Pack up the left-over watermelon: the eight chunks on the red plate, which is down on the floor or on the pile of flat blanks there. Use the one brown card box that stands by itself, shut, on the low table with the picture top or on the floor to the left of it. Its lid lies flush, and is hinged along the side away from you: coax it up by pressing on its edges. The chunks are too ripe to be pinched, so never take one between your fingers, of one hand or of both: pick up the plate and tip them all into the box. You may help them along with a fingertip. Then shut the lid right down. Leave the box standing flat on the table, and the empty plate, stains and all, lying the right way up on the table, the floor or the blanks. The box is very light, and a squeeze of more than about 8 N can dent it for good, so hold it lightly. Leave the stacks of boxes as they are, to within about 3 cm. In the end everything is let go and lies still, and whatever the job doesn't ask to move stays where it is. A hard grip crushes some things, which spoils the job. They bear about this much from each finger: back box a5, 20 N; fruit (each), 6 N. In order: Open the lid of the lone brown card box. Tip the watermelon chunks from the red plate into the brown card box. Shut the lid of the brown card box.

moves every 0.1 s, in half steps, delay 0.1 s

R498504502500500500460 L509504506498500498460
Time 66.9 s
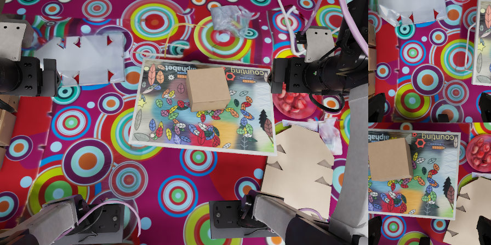C568 R568613320498589546600502500090 L430612316497588547600503501090

R498506502500500502460 L516510511499500496460
R493514503499498504460 L538520525495498491460
R489520506499498504460 L556532538494498487460
R488516508501498504460 L550530537496496489460
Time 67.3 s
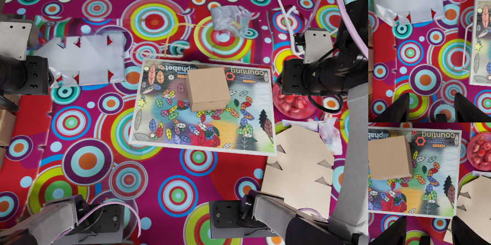C568 R568614320498589545600502500042 L432613317498589546600502500042

R484516509503498507478 L550532539496494487477
R479516513505498507500 L553530542497492485500
R476522512505496509500 L564534550497492483500
R480512511505498507500 L546528539496492487500
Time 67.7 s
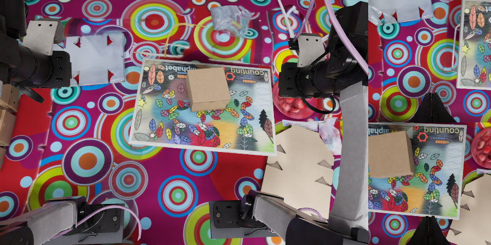C568 R566619321496590543600504501000 L443619324505590543600495499000

R479514513505498509500 L548528539496492487500
R475518514506496509500 L554526540497492485500
R469530513504496513500 L569532547497494483500
R476520512505496509500 L550524537497496485500
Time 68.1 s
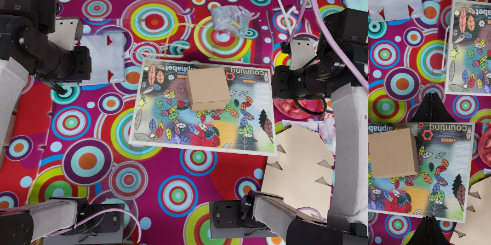C568 R564624322492591541600508502000 L451624329509591540599490501000

R475516514506496509500 L552524538499494486500
R473520517506496511500 L560524541497494483500
R469532515504496513500 L575530548495496481500
R473520514504498511500 L556522538497498485500
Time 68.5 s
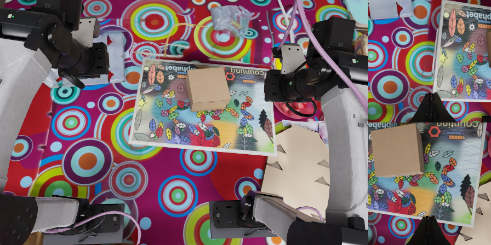C568 R561629323488591540599512504000 L459629335514592537599484502000

R475520516504498511500 L555516542499496484500
R473522517504496511500 L563508546501496482500
R469534517502496513500 L578514554502496480500
R473526514502496511500 L561512543501498484500
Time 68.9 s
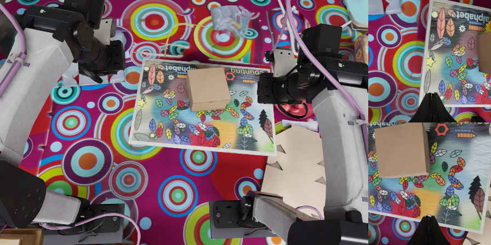C568 R558634324484590540599516505000 L467634340519592534598479504000

R474526518502496513500 L560514541499496484500
R472530519502496513500 L563512546499496482500
R468540519500496514500 L578518554500498480500
R473530514500496510500 L562516539499498484500
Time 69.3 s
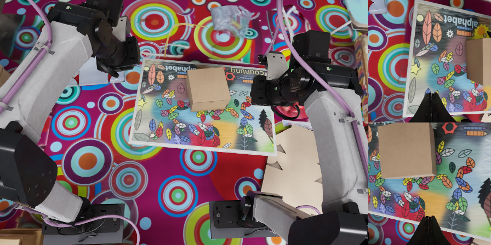C568 R555639325479590539598520507000 L476639346524591533596473505000

R473528516502496513500 L560518539497498483500
R470530519502496513500 L563514544497496481500
R466540518500496514500 L578518554498498479500
R473530516500496512500 L562516537497498483500
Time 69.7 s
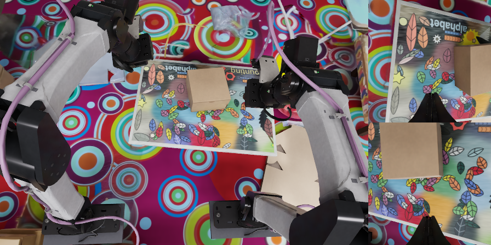C568 R553644326476589538597523508000 L483643351528591531595468507000

R473528516502496513500 L565518536497498483500
R471528517502496513500 L566516538497498481500
R467540516500496514500 L580520551498498479500
R473532514500496512500 L562518537497500483500
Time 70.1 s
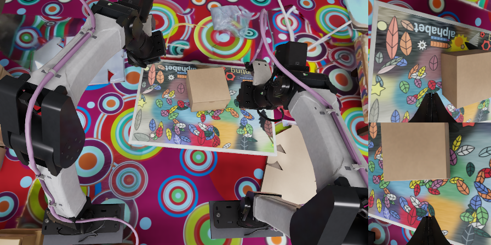C568 R549650327470588536595528509000 L493647358535589529592461509000

R473530514500496512500 L563522535495500483500
R471528517502496513500 L566520538495498483500
R464538518500494514500 L579524548496498479500
R472532511500496512500 L565520534495500483500
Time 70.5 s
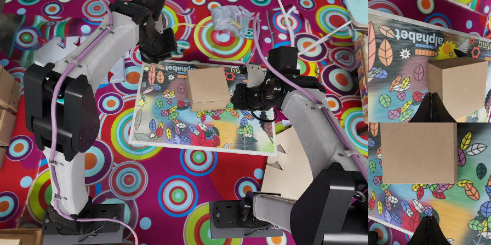C568 R546656329466587535594532510000 L502652364540587528589456510000

R474522510501498508500 L560524527493500484500
R478510508503498507500 L554516526495500485500
R476510508503498507500 L556516530495500485500
R479512504501498506500 L553520522494500487500
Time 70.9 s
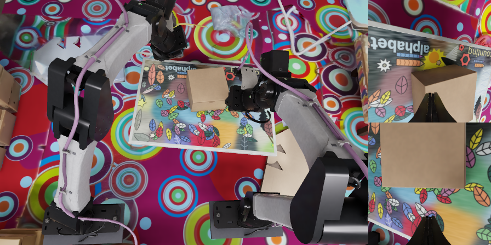C568 R543660330464587534593535511000 L510656369545585527586450511000

R481514503499498506500 L548520517494500489500
R486510501 L535514508494500491500
R484508501 L529510507497502493500
R484510499 L526510505497502493500
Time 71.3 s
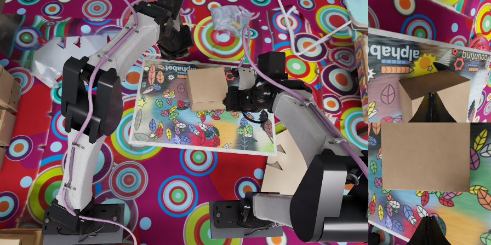C568 R542661330463586535593535512000 L515659372548584525584448513000

R482510499 L526512503
R482510499 L530516503
R484510499 L530516503
R484512499 L530516505
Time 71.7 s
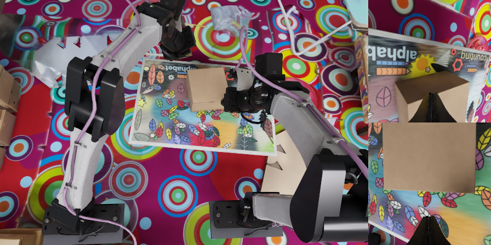C568 R541662330462586535593536512000 L517660373549584525584447513000

R486510498 L526512505
R490508498 L520508503
R492506501 L516504503
R494506501 L514502502
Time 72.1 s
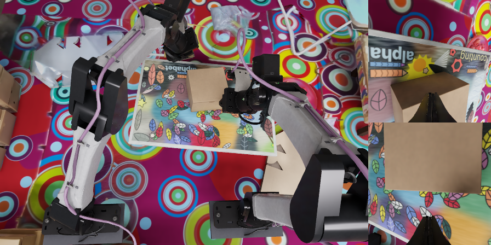C568 R540663330462586535592536512000 L519661373549583524584447513000

R494506501 L512504502
R494506499 L512504502
R494504499 L512504502
R494502497 L510504500
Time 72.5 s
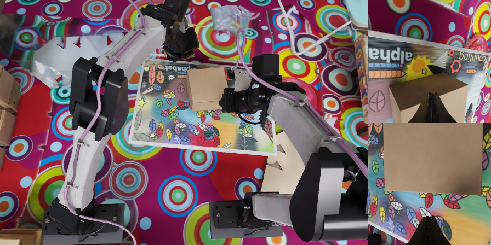C568 R540663330462586534592537512000 L520661373550583524583446513000

R496500499 L506502501
L502500500
hold
hold
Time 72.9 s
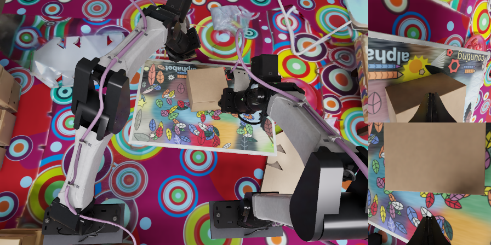C568 R539663330461586534592537512000 L521662373551583524583445512000

hold
R494514499496498499500 L506510501
R487526496492498499500 L515524505
R477550492486496498500 L533546510
R470566489482494497500 L547564512
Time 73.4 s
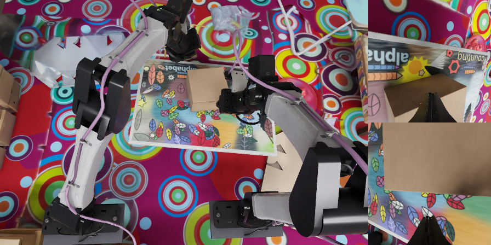C568 R537666329460586531592538512000 L522663374551583524583445513000

R481552493486496498500 L537552509
R481552495487498496500 L537552511
R480554498487498496500 L537550519
R482544499491498494500 L529534521506498501500
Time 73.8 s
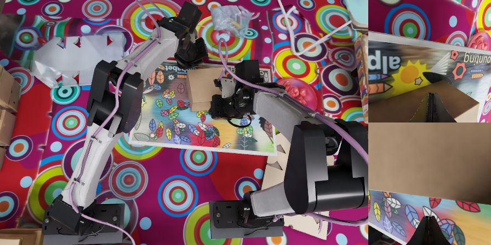C568 R533674327460589522591539512000 L528673373551583521583446513000

R491528515495500495500 L519520507
R502504537 L511500494
R504490545503502494500 L506490491
R503480549505502495500 L502490488
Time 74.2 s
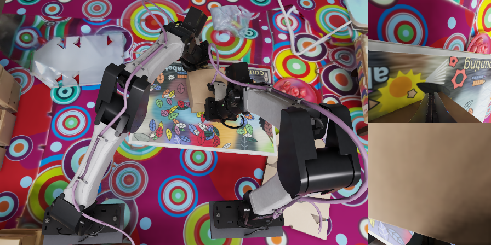C568 R530681328459590516591539511000 L533677375552583522583445512000

R505476540503502494500 L498492487
R506474536505502497500 L497490481
R504470535505500497500 L496492479
R503466539507500497500 L496492477495500505500
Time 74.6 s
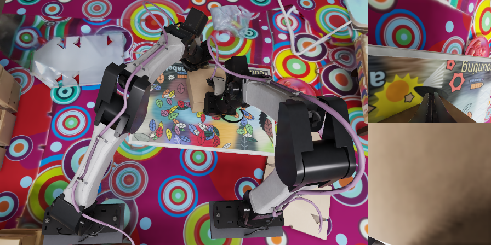C568 R530679330460591513592539510000 L534677376552581525582444511000

R504456537503496496500 L496492475495500505500
R506448536499494496500 L497494473493500505500
R504434537503496496500 L497494471491502505500
R504426537511496498500 L499496471491502503500
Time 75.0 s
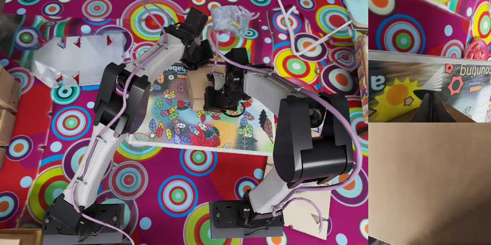C568 R529675332461592508592539508000 L533676377552581528582444511000

R504418537525502498500 L501502474491502503500
R503408539536508500500 L502506480491502503500
R504408533548512502500 L500508500493502503500
R505420519553516501500 L497508520
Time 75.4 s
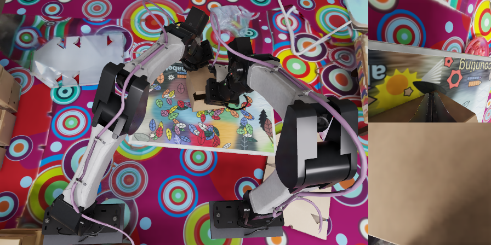C568 R529666334460591514592539509000 L533675374551582525583445512000

R512456500547508500500 L467502527501500492500
R516478489541500499500 L434502531509496483500
R519488495537494498500 L419500524512494480500
R518486499539490499500 L411464545523492474500
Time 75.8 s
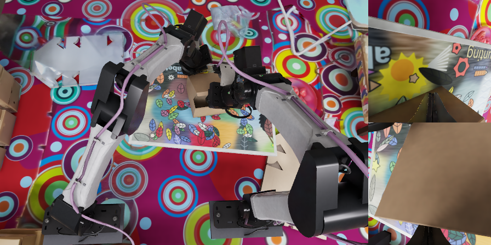C568 R529661330459585532591539514000 L530678369552584517582445516000

R517482505545486500500 L419442557532492467500
R516480503543486499500 L434430561537496466500
R513480506545482500500 L431420557541494463500
R510480514547480500500 L430418551542492461500
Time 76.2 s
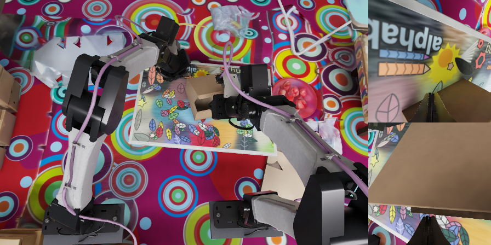C568 R531663327457581540590537523000 L517679366557580517577440521000

R509480516541482499500 L443428545538494468500
R507480519543482499500 L463428526538490468500
R504478521547480500500 L481430505538486468500
R504480521543484499500 L484438497531484473500
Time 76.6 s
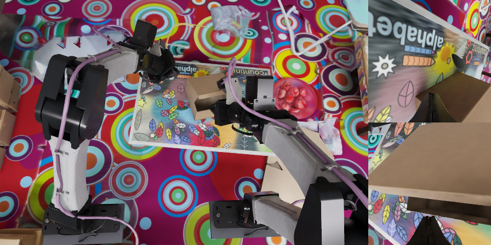C568 R532664327452573549587533536000 L507675363567570525567429521000

R504478521543482499500 L492432499534482471500
R504474525545482500500 L500428502536478470500
R504476523545484500500 L502436490533478473500
R505480519545482498500 L509434485532478471500
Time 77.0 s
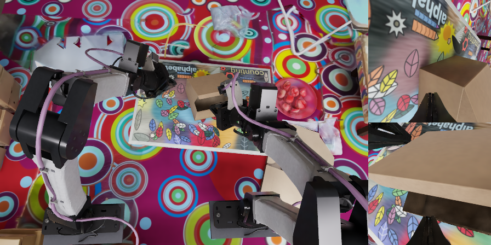C568 R533665327447565555584528547000 L505674351571564531558423525000

R503482519545482498500 L512432490534476471500
R504482521543482499500 L509434497533474473500
R505484519543482499500 L517436497531472473500
R505482519543482499500 L522434502533472473500
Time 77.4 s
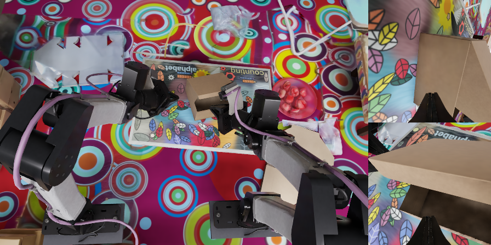C568 R533666328442556560579521557000 L507673338574557536550418528000

R503480517543484497500 L522436500531472473500
R503478517535488498500 L514436523530476477500
R503476517533488498500 L512434533530476477500
R505478515531490497500 L512434537530476479500
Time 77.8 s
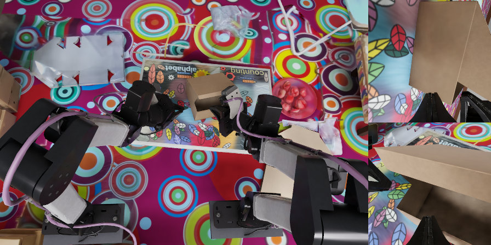C568 R533667328438547562575514564000 L511672329575552542543415530000

R506484511527492499500 L512440524530480481500
R505488509523492498500 L512442524527482483500
R505484509521494498500 L507442532527482483500
R506484511521494498500 L506442534527482483500
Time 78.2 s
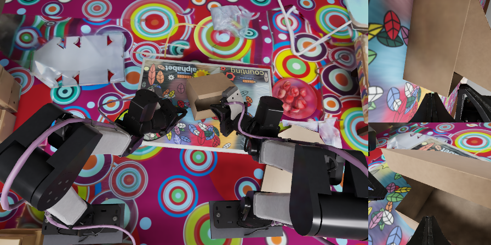C568 R533667329435542563572510568000 L514671326574549546538413530000

R507486507519496497500 L506444534525482484500
R507490507517496497500 L507444532525484484500
R507492505515496497500 L505444531525484484500
R507490507513498498500 L502446533525486484500
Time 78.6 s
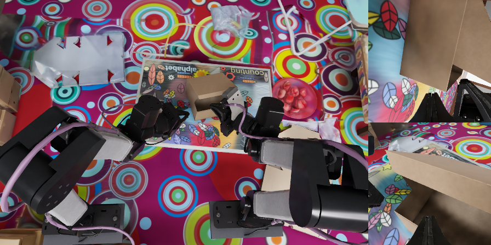C568 R533666329433538564571506571000 L515671324574547549536412530000

R507492505511500498500 L500446536523486486500
R507492505509500497500 L499446542523488486500
R507492505509500497500 L499446542523488486500
R505494505506500499500 L499448542522490488500
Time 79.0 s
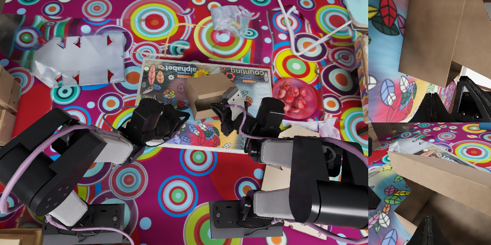C568 R533666330433537564570503571000 L516670323574546550534411531000

R503496505 L499450540522490488500
L500454536522492490500
L503458531520494489500
L502466525516496493500
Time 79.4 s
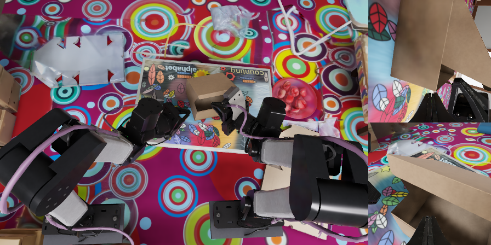C568 R534665330433535565570501571000 L516668325574541553531409527000

L503476519511498494500
L502486511507500497500
L503494505
hold
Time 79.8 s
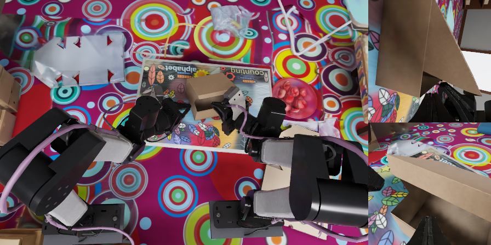C568 R534665330433535565570501571000 L516664328574536557528407522000

L500504500
L500506498
L500506498
L500508498
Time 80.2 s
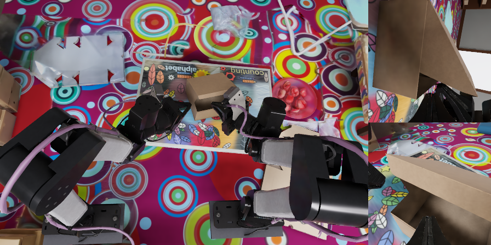C568 R534665330433535565570501571000 L516663328574535557528406521000

L500508498
L498508498
L498508498
L498508498
R511492498500516500500 L523508508498494502500
R521484498500530500500 L549506521498486502500
R517484509500530500500 L567504534498480500500
R511482528502522498500 L575500534498478500500
R501490539500512498500 L539518523496480499500
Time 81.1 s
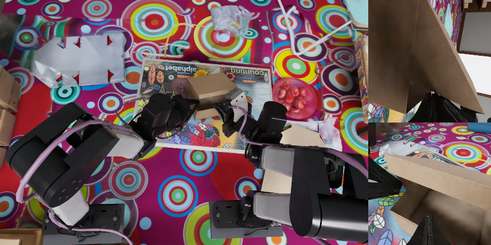C568 R536664330439536571576502565000 L524663332572535560528406522000

R498492544500508498500 L506536509496484501500
R496490548502506498500 L488554500494488501500
R494490546502506500500 L491556496496492499500
R490472543502506500500 L495538495
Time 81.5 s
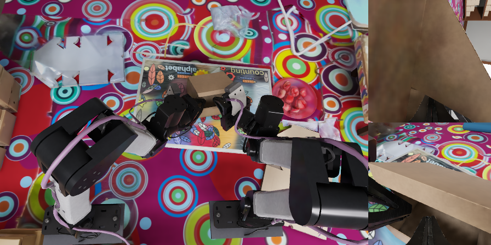C568 R535664335441537572578502563000 L528669334567537564528407525000

R488450545504506499500 L495518493
R489434551499504496500 L492520490
R491428553493504493500 L492520488
R492434557482504487500 L492520488
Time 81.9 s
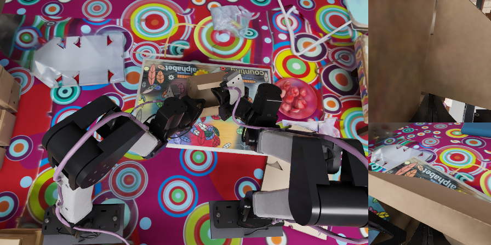C568 R533658342441536572578501563000 L528670335567534565526406523000

R490448557471504481500 L492520488
R490468559464504475500 L492520488
R492482559460504473500 L496520489
R492512559456504472500 L498520489495502503500
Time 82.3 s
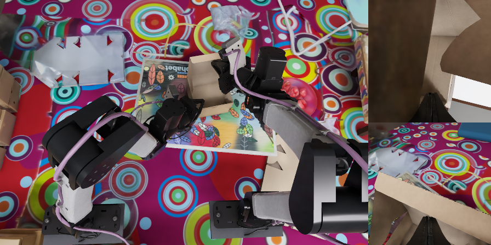C568 R531643355444543571578499563000 L527670335567534567524406523000

R492528559454504472500 L500520490495502503500
R489536549458504472500 L498510489495502505500
R491536539466504476500 L497500491495502505500
R496530513475502481500 L497478491493502505500
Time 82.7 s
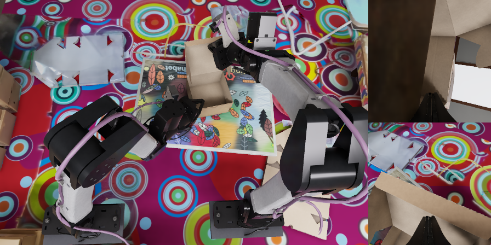C568 R529644368450561562578501562000 L527670335566533567523405523000

R500522498484502487500 L497454491493502505500
R507508471492502490500 L490446476495502503500
R510496453495500493500 L482436466
R518482432499500494500 L476434461509504497500
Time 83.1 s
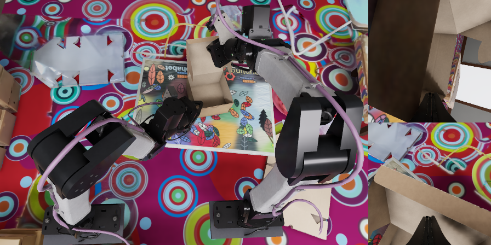C568 R529648368454568557579503561000 L525668332565540565528408528000

R527466415 L476428465515506497500
R531454416 L479424472519508497500
R544452424 L488426486526514501500
R551458428 L494430499532520506500
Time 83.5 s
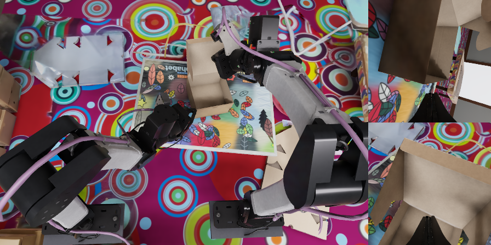C568 R533644357455569557579501561000 L520665324565542563531409528000

R549468431 L499440508533522506500
R559484443496496499500 L496442509535524508500
R565494457496494499500 L492440511537524509500
R567504465494494499500 L494436511539524509500
